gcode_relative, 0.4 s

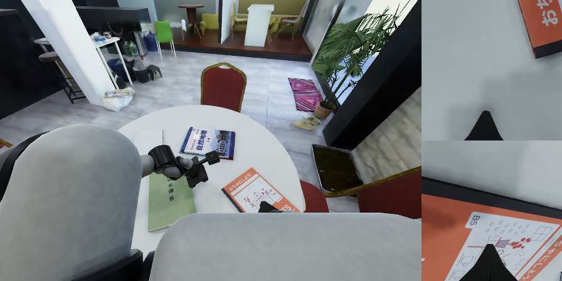R 223 -101 49, 37 19 -91, 42 84 34, 0. L 371 85 50, 17 -47 -87, -94 -35 0, 0. Base. Camera 64 60 590, 69 0 -72, 0 -100 0

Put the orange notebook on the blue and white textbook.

T1 G91 G1 X-25.6 Y-75.9 Z4.3 A-1.5 B-1.8 C-14.7 S0.0
T2 G91 G1 X25.6 Y-80.6 Z0.7 A-3.8 B8.5 C5.4 S0.0
